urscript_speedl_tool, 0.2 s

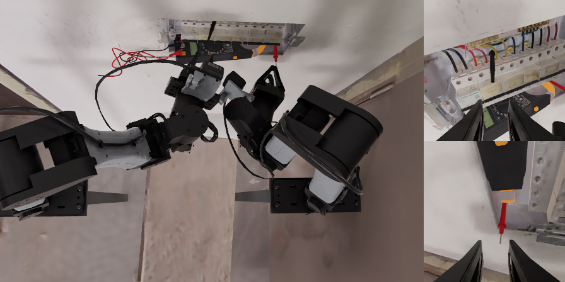R 209 897 284, 28 32 90, 15 -95 29, 30. L 45 787 279, 27 15 95, 94 18 -29, 27. Camera 918, 8 99 14, 100 -8 0

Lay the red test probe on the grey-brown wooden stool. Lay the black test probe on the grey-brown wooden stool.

speedl(in_tool([0.001, 0.000, 0.016, 0.00, 0.00, -0.02]), a=5) # right
rq_move(178) # right
speedl(in_tool([-0.001, -0.004, 0.014, 0.00, 0.00, 0.00]), a=5) # left
rq_move(186) # left
